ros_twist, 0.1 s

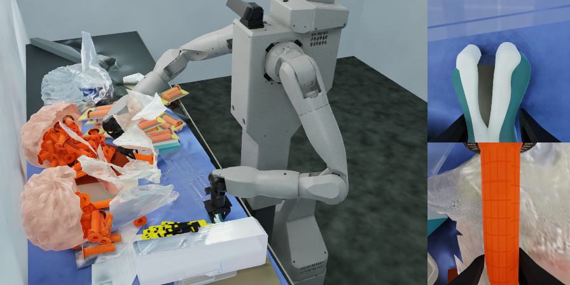R 554 -300 59, -43 9 -90, 65 72 -24, 28. L 308 216 25, -1 0 -100, -100 -2 1, 48. Base. Head 0 66. Camera 765 1451 1316, -28 -78 -56, -94 34 0

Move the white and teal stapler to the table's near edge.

right_twist: {linear: {x: -0.018, y: -0.018, z: 0.100}, angular: {x: 0.23, y: -0.14, z: -0.05}}
right_gripper: {position: 0.016}
left_twist: {linear: {x: -0.063, y: 0.010, z: 0.089}, angular: {x: 0.00, y: 0.00, z: 0.00}}
left_gripper: {position: 0.036}
cmd_vel: {linear: {x: 0.000, y: 0.000}, angular: {z: 0.00}}
head: {pan: 0.00, tilt: 0.00}
